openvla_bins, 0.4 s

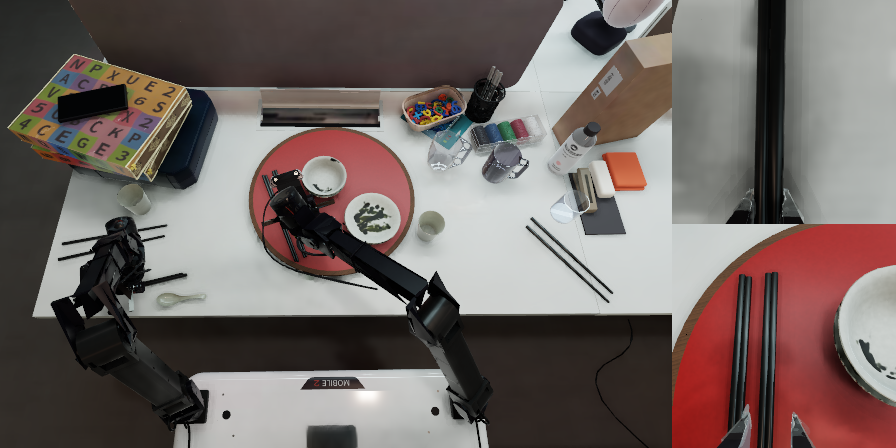R -102 -48 999, -25 -34 91, 94 -31 14, 19. L -510 154 1025, -41 47 78, -25 -88 40, 11. Camera 1024, 1 -39 -92

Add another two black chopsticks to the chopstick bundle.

128 128 128 128 128 128 53 129 124 118 129 129 128 0
